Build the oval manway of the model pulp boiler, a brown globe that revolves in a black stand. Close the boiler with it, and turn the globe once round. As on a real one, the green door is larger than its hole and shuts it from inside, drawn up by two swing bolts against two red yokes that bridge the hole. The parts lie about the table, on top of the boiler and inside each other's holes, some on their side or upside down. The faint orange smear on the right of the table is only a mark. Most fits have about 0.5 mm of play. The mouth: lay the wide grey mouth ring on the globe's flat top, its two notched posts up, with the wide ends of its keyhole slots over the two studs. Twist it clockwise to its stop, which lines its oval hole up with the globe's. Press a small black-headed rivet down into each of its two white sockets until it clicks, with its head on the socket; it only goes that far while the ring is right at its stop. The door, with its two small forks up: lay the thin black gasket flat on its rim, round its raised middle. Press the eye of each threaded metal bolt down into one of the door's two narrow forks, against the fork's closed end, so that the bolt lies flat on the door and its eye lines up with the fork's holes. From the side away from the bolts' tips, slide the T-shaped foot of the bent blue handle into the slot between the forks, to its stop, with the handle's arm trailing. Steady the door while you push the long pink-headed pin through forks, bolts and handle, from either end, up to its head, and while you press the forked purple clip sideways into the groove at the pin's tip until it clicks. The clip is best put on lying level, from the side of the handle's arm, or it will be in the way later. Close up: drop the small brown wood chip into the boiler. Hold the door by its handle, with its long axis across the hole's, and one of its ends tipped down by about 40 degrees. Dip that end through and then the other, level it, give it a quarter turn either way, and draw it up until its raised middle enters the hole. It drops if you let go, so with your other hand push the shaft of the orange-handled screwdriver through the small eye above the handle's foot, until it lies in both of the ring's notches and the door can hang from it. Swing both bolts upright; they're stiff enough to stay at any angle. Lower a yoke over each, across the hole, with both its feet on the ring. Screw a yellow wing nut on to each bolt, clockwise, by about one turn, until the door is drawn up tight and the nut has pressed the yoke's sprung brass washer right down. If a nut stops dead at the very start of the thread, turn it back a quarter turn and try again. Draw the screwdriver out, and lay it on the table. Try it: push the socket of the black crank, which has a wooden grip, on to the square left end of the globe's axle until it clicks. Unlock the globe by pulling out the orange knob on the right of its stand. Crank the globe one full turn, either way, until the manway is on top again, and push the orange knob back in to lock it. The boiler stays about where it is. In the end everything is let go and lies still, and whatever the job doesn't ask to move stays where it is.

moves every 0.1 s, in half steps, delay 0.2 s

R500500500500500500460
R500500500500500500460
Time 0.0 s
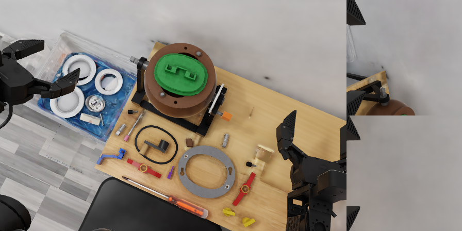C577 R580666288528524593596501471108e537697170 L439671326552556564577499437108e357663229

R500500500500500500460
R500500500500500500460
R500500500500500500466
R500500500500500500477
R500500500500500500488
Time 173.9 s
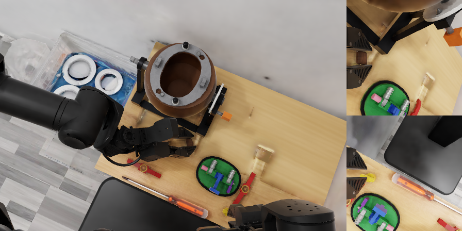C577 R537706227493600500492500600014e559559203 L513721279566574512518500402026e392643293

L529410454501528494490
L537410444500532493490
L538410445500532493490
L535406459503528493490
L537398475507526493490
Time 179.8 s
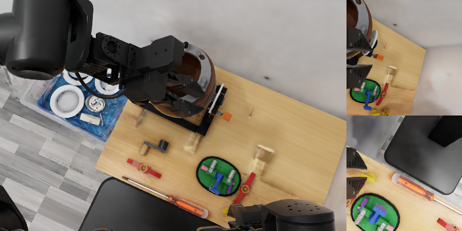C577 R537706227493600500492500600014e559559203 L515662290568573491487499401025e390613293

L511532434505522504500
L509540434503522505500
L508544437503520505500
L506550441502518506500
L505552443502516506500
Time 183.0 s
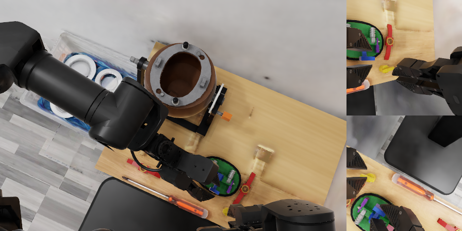C577 R537706227493600500492500600014e559559203 L525705245556577468450500413025e417630302

L506508494
L507510493
L507512496
L505512497
L503506498
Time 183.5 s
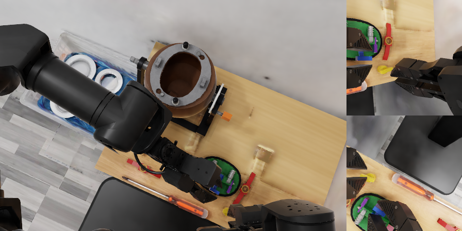C577 R537706227493600500492500600014e559559203 L527707244556577469451501413025e419632302

hold
hold
hold
L500500500499498498475
L500500500499498498475
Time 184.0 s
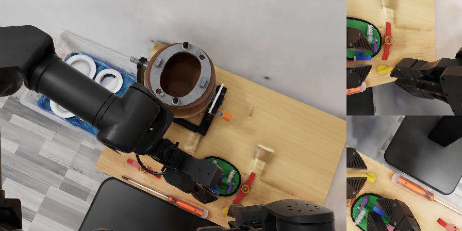C577 R537706227493600500492500600014e559559203 L527708244556577469451501413025e420632302

L497502499498500501483
L496504501499500503492
L496504501501500502492
L496504501501500502492
L486474504
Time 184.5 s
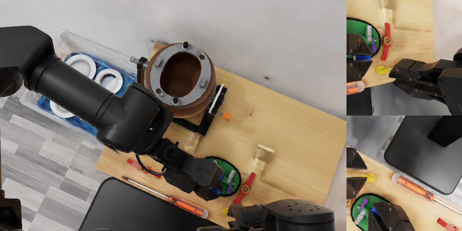C577 R537706227493600500492500600014e559559203 L528708244557576468451500413009e419632302

L480444509
L487406521497502488492
L495388528493502478492
L495384532492500474492
L495384528492502474492
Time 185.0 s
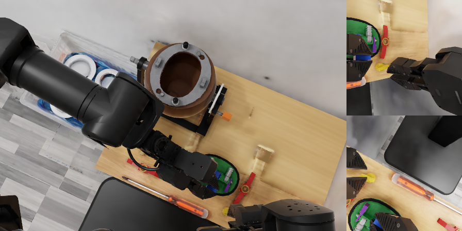C577 R537706227493600500492500600014e559559203 L524695246559574466451499413009e412627301

L493386529492502477492
L493384529492502477492
L493384529492502474492
L491384530492502474492
L486392541490500475492
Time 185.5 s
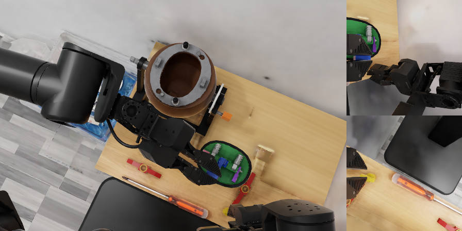C577 R537706227493600500492500600014e559559203 L522667252571556459449501414009e394622296

L484394552489500473492
L479430562490498478492
L475460567492496484492
L471478568491496487492
L471488568493498486492
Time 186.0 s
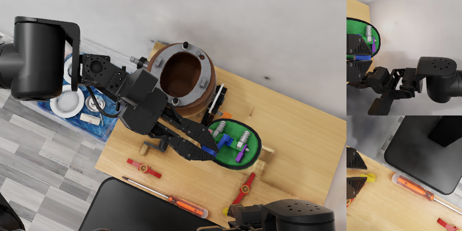C577 R537706227493600500492500600014e559559203 L517644264580537453448504414009e381623290

L469502569492496488492
L468508570491496490492
L480504545494498494492
L481504547496496493492
L474502554494498492492
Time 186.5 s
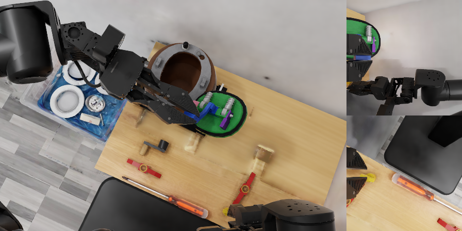C577 R537706227493600500492500600014e559559203 L510643280584525453450503413009e375627285

L468508570492496491492
L480504545496496493492
L480506545496496493492
L474506554493498490492
L473510564492496491492
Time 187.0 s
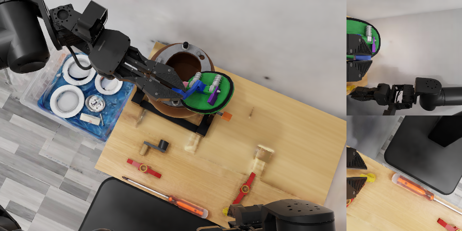C577 R537706227493600500492500600014e559559203 L504644292587517453452502412009e374629284

L481508544496498493492
L490516524
L495526513
L496530508499500498492
L496522508
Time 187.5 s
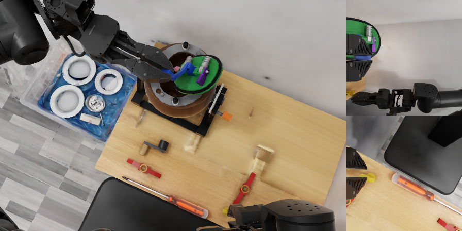C577 R537706227493600500492500600014e559559203 L499647302588511454453502412009e375632285

L496518505
L498512504
L498510504499500498492
L498508504
L498510504
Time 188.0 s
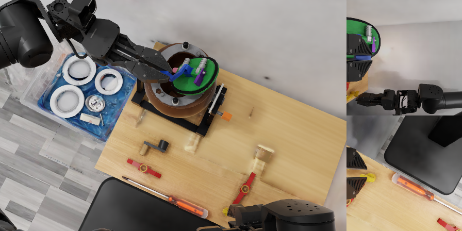C577 R537706227493600500492500600014e559559203 L499653304588510454454501411009e376634286

L498508501
L498506501
hold
hold
L499496498
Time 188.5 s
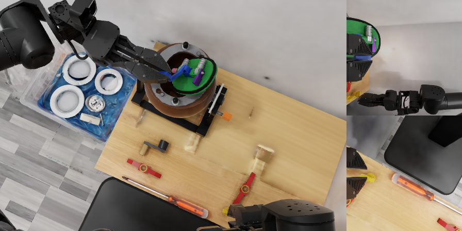C577 R537706227493600500492500600014e559559203 L498656305588510454454501411009e377635286

L499496498
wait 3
L492508503501498497492
L486518507
L479530512499496498492
L480528513
L479530512
L481530511
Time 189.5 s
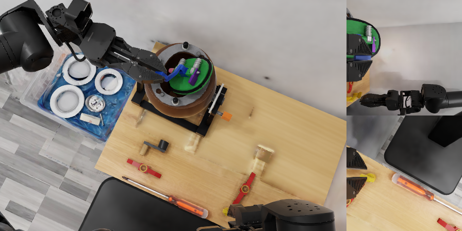C577 R537706227493600500492500600014e559559203 L495659306589508455455502411009e376636285

L481530511501498502492
L482530512502498503492
L488520508508500516492
L496514505515500529492
L502494503516500528492
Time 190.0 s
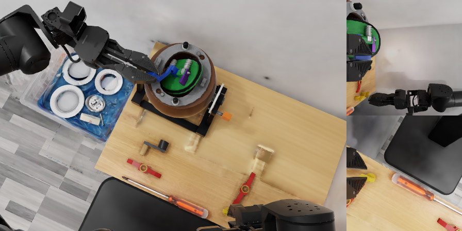C577 R537706227493600500492500600014e559559203 L491666308589512456455502411009e376637285

L503490501515500526492
L504492499514498524492
L506494498515500522492
L513496494515500522492
L519500492514500524492
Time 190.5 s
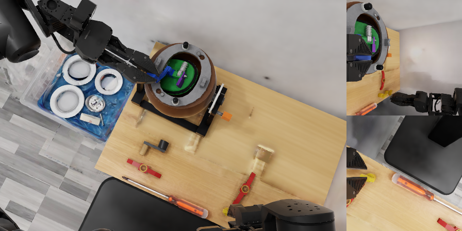C577 R537706227493600500492500600014e559559203 L490668308583537459455502411009e373631283

L519496489513502520492
L519492492510500515492
L517494493509500513492
L516496492509502513492
L516496494509500513492
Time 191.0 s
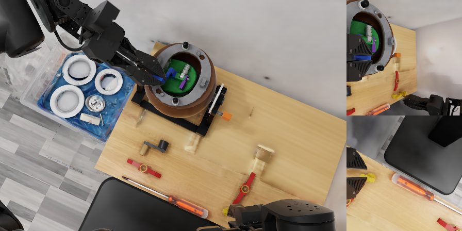C577 R537706227493600500492500600014e559559203 L494669306574557464455502411009e375626286

L516496494509500513492
L514496493508500512492
L514496496508500512492
L509496499504500507492
L511496498504500507492
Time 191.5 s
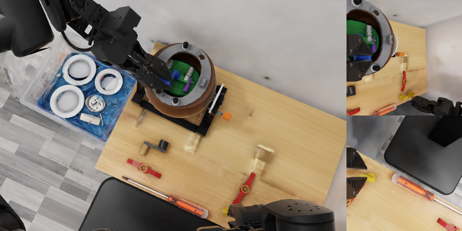C577 R537706227493600500492500600014e559559203 L497669304566568468454503411009e380623289

L509500496504500509492
L513498494507500510492
L511498498507500510492
L508496497504500507492
L503496501
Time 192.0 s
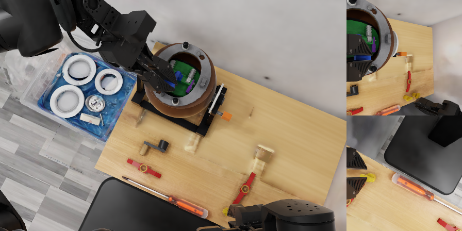C577 R537706227493600500492500600014e559559203 L500669303560574471454502411009e383620291

hold
hold
hold
Le499472496
Le502442492
L498502504e504428488
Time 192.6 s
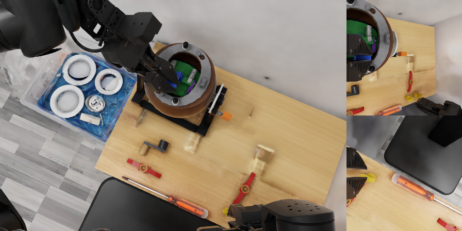C577 R537706227493600500492500600014e559559203 L500669303558576471454502411009e385619292

L496504508
L494504509
L498502504
hold
hold
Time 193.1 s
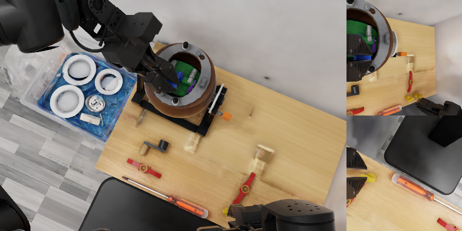C577 R537706227493600500492500600014e559559203 L500669303558576472454503411009e386608290

L506500498502484499492
L512500497502468499492
L513498491500464500492
L514498493500464500492
L516498494500464500492
L515498497500464500492
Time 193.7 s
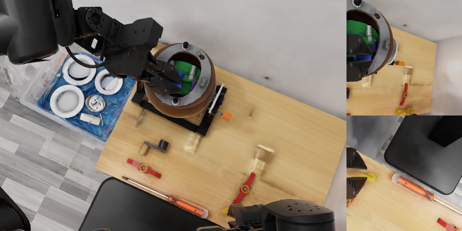C577 R537706227493600500492500600014e559559203 L503669303564576486475503403009e383608289

L516498499502464499492
L516500499503464501492
L516500499501464502492
L516500502500464500492
L517498503502464499492
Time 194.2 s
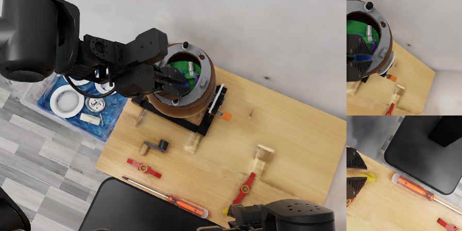C577 R537706227493600500492500600014e559559203 L508669303565576509511503401009e384606289

L514502503500464500492
L514504503498464501492
L513504505500464500492
L513504505500464500492
L512506504498464501492
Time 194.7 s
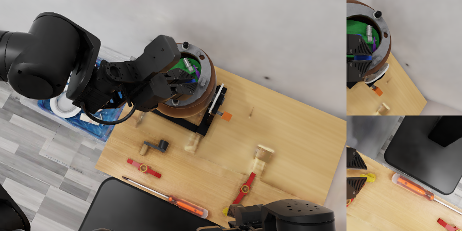C577 R537706227493600500492500600014e559559203 L512668305558575532545503411008e390604291

L511504505498464501492
L511502505500464500492
L510500508500464500492
L510500508500464500492
L509498510500464500492
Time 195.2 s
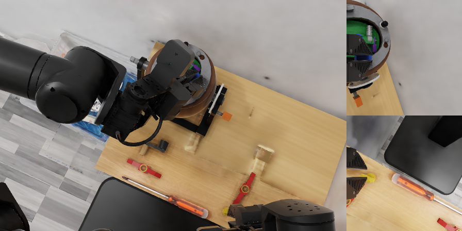C577 R537706227493600500492500600014e559559203 L514668308543575550573503432008e401602295

L509498506500464500492
L506500506500478500492
L506496498e518470490
L501488502e504462485
L502480503
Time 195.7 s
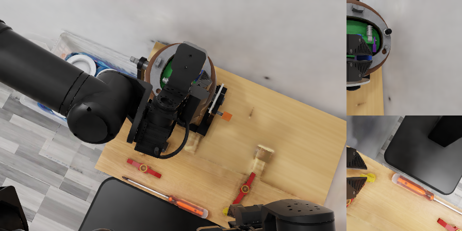C577 R537706227493600500492500600014e559559203 L516668310528576559589503454008e414600297

L501484502
L503490501
L503494501e501486494
Le501488494
hold
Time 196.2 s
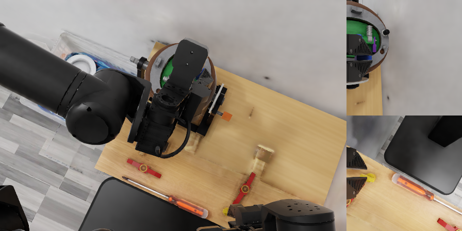C577 R537706227493600500492500600014e559559203 L516665310528576559589503454009e414595295

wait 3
L500498500
L497494499497500499492
L497492499
L499488503e495480489
L501488502e499476488
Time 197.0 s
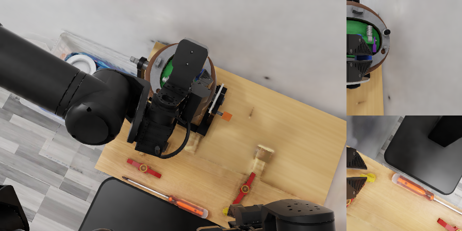C577 R537706227493600500492500600014e559559203 L516664310528576558589503454009e414594295

L499488503
L499496503
L501500502
hold
hold
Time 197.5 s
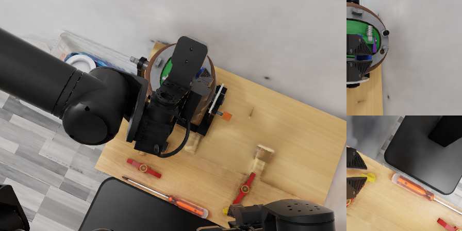C577 R537706227493600500492500600014e559559203 L516663310528576558589502454009e414591293

hold
hold
R500500500500500500522
R500500500500500500522
R500500500500500500517
R500500500500500500507
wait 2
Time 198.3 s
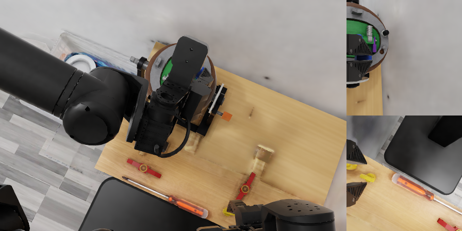C577 R537706227493600500492500600034e559559203 L516663310528576558589502454009e414591293

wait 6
R497502502499502503500e504502502
R482506510501508504500e508508512
R466514518501516509500e511518527
R448520523501522512500e512526540
R439524524501528512500e514534549
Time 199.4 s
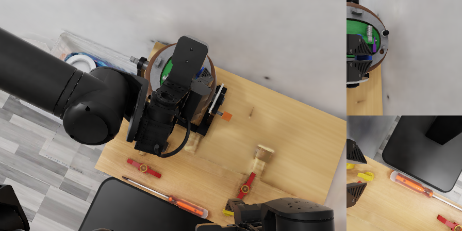C577 R535707228491600500497499600035e560560205 L516663310528576558589502454009e414591293

R432526521499530513500e514540553
R429526516496532512500e512544554
R433526511495530511500e513546552
R437522504494528509500e510546547
R447518497491524508500e508540538
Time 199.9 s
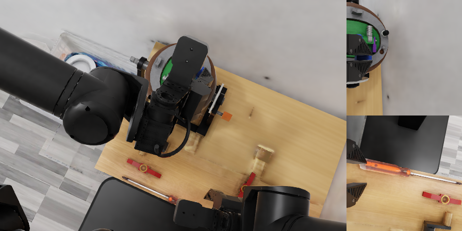C577 R522712234483598504522500597035e563568215 L516663310528576558589502454009e414591293

R458514495492518506500e506532530
R474510498497512502500e503522519
R487504499e501510509
R496500498
hold
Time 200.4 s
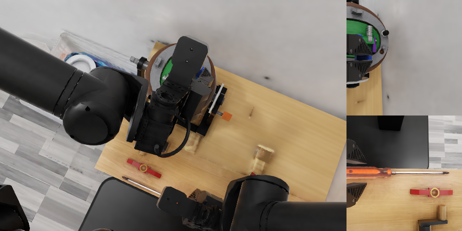C577 R510716234478598503541506591035e564577224 L516663310528576558589502454009e414591293

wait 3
R497510502499500498500e503516512
R493532504497500492500e509550535
R485546503493500490500e515580550
R477538498494500494500e511572541
R482518498e506536520
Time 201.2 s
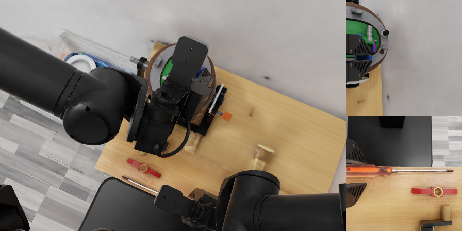C577 R510720234483598502542505591035e565581227 L516663310528576558589502454009e414591293

R492506498
hold
hold
hold
R500500500500500500465
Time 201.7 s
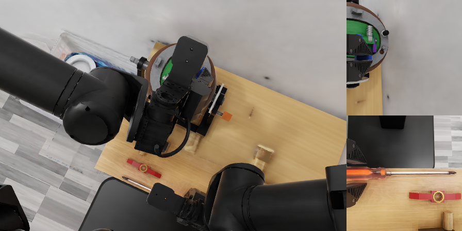C577 R508723234484599500542507591035e566589232 L516663310528576558589502454009e414591293

R500500500500498500465
R500500500500500500474
R500500500500500500476
R500500500500500500476
R500500500500500500475
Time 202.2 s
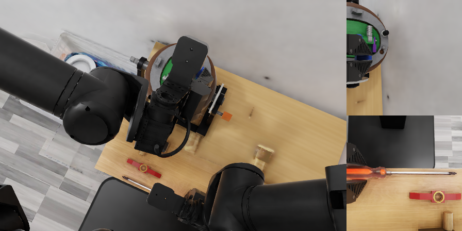C577 R508723234484599500542507591026e566588232 L516663310528576558589502454009e414591293

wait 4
R503496508501496502490e499490496
R508482526505490504490e493466483
R520464547512480504490e487436466
R534444557516470502490e477414448
R548430550513462498490e470402431
R562422538512458492490e466402417
R572420521507458486490e464410411
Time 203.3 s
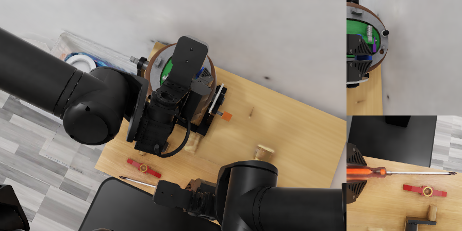C577 R511715242480598503523502597026e563577224 L516663310528576558589502454009e414591293

R574426506503464483490e465426415
R567440499500472483490e471446428
R545462496499484488490e480468453
R520482501501494494490e491486480
R506496498
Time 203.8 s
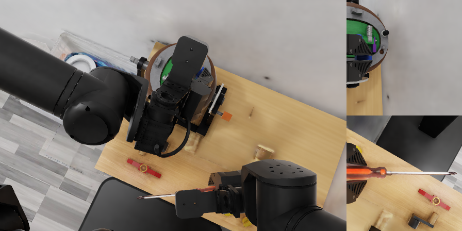C577 R526698245490599500491499600026e556559207 L516663310528576558589502454009e414591293

hold
hold
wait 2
R512488518502504499490e500498493
R544456565504512495490e495490479
R580408615508522490490e489482462
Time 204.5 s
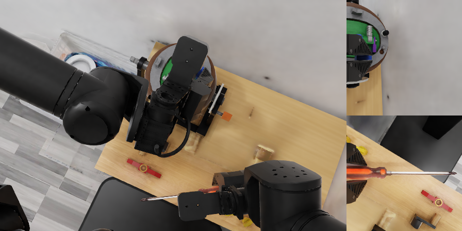C577 R528697245491600500489499599026e554557203 L516663310528576558589502454009e414591293

R600362642512528489490e485476450
R601336632516528492490e485476445
R585342602517524496490e485480450
R556388561512516499490e491488465
R527450525506508498490e497496485
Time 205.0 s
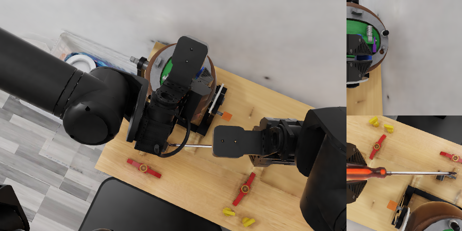C577 R547669270499600506508494599026e552553195 L516663310528576558589502454009e414591293

R506488506
hold
hold
hold
R508500509497506499490e508506512
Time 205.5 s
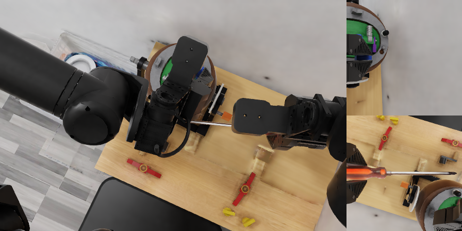C577 R553659275500599510513490599026e551552193 L516663310528576558589502454009e414591293

R528504527489520502490e517518544
R538512546482536505490e528534580
R535522551477544508490e531550597
R513528542476542511490e528554592
R503526527483528511490e519542564
R496516512493510507490e507520529
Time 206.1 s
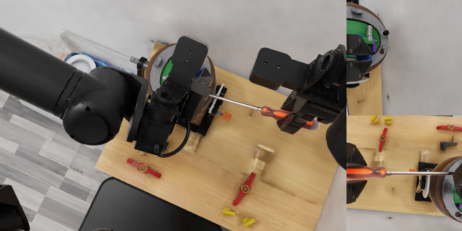C577 R559660282499600498536502593026e555557204 L516663310528576558589502454009e414591293

R501506504
hold
hold
hold
hold
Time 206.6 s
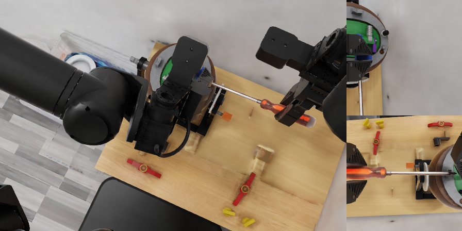C577 R559663285493599492547511588026e558563212 L516663310528576558589502454009e414591293

R483524507502500506490e500504507
R450564522511500519490e503514519
R444574524511500524490e506518523
R473542503503502512490e504512514
R497512499
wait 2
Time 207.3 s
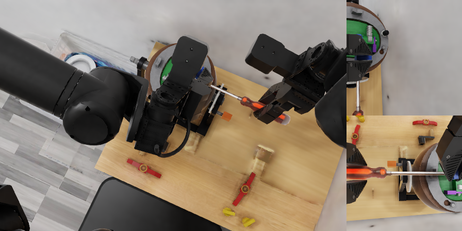C577 R551673289481598498546511588026e558565215 L516663310528576558589502454009e414591293

hold
R496500501
R491500504
R486500507e515512504
R484500508e522516504
R487500506
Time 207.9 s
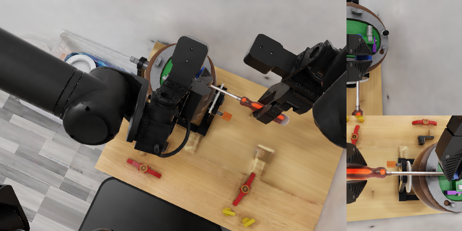C577 R550673289482598498546511588026e558565215 L516663310528576558589502454009e414591293

R493500504
hold
hold
R483500511
R467500520
R460502522501498502490
